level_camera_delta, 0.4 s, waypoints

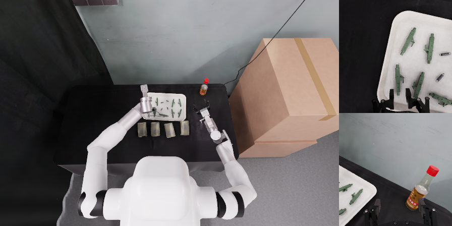R 218 1067 601, -30 10 95, 88 -35 31, 71. L -128 1132 574, -7 94 34, 98 0 21, 22. Camera 1184, 1 90 45, 100 -1 0

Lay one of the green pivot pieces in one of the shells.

L498535499500500501500
